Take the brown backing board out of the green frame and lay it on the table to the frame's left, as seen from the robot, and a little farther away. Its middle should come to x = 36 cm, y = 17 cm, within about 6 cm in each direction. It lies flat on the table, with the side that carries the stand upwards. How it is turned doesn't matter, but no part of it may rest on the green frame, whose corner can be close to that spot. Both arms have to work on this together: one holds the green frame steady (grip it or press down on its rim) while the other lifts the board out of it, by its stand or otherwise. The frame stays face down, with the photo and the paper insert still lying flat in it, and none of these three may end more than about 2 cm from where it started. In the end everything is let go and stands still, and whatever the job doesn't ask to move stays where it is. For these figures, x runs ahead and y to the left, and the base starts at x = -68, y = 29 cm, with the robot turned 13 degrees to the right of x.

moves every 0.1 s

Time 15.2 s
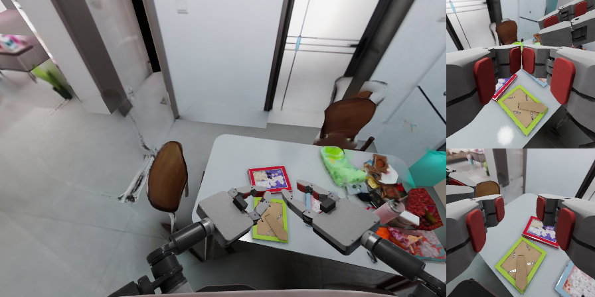C551 R559675342453544577586503551057e627613207 L536676339573538557561502421012e425621235 E500550

hold
hold
hold
R500507500e502507501 L500507500e500507499
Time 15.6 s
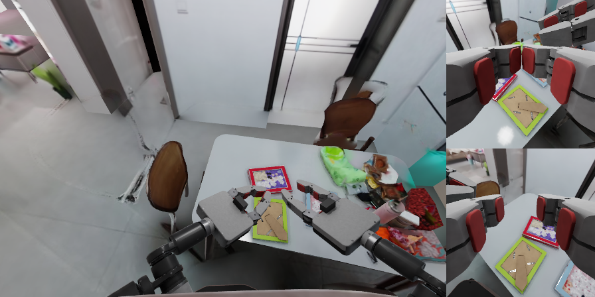C551 R559675342453544577586503551057e627614207 L536676340573538557561502421012e425622235 E500550

R500514500e502514501 L500514500e500514499
R501518500e501517501 L500517499e500517499
R501517500e501517501 L500517499e500517500
R500517500e500517501 L500518500e500517500
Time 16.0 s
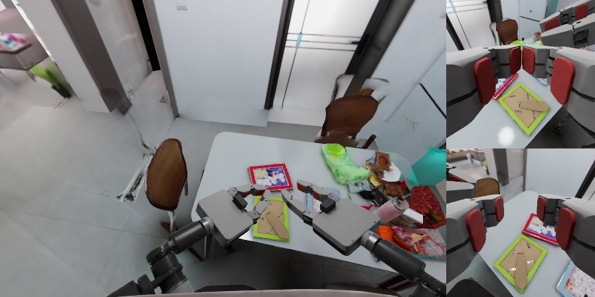C552 R561679341454544577586503551059e628617206 L537679339573538557561502421012e426625234 E500550

R500518500e500518501 L500518500e500517500
R500518500e500518501 L500517500e500517500
R500518500e500518501 L500518500e500517500
R500517500e500517501 L500518500e500517500
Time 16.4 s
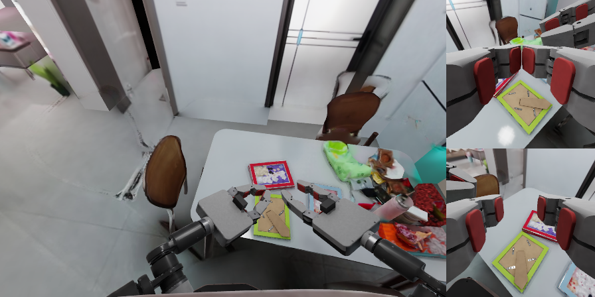C551 R560674343453544576586502552060e629612209 L536674341572538558562503421012e427620235 E500550

R500517500e501517501 L500518500e499518500
R500518500e501518501 L500517500e499518500
R500518500e500518501 L500518500e500517500
R500518500e500517500 L500518499e500517500
